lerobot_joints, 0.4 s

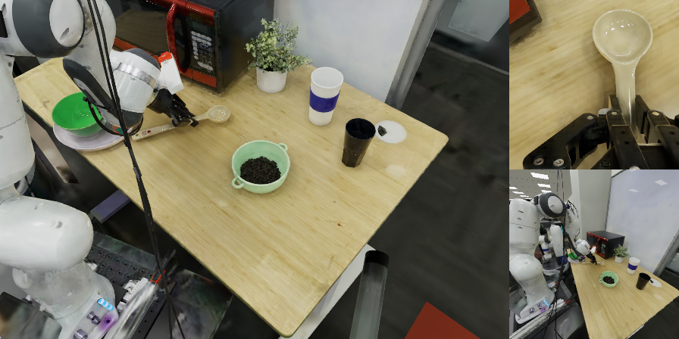R joints 12 21 -3 -131 -80 150 -50, 565 24 24, 40 -46 -79, -75 -66 -1, 19. Camera -130 -480 873, 56 24 -79, 40 -92 0
{"j1.pos": 12.0, "j2.pos": 21.0, "j3.pos": -3.3, "j4.pos": -130.7, "j5.pos": -80.2, "j6.pos": 150.1, "j7.pos": -50.2, "grip.pos": 22}

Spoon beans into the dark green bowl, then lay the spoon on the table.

{"j1.pos": 5.4, "j2.pos": 8.5, "j3.pos": -1.5, "j4.pos": -134.7, "j5.pos": -49.7, "j6.pos": 146.7, "j7.pos": -75.5, "grip.pos": 0}
